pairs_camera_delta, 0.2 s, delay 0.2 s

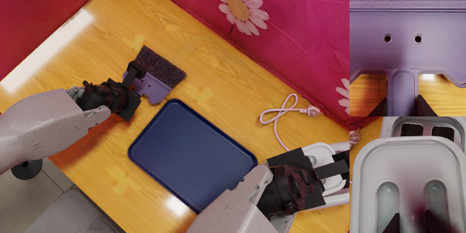R 262 116 602, 57 3 82, 31 92 -25, 22. L -117 -50 833, 26 -10 96, 81 57 -16, 24. Camera 819, 0 -27 -96

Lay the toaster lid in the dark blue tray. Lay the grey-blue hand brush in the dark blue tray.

R: position x=-58 y=+4 z=+7 rotation rx=-0.2 ry=-2.0 rz=-5.5 grip=-22 | L: position x=+30 y=+21 z=-11 rotation rx=-0.5 ry=+0.7 rz=+0.7 grip=-24
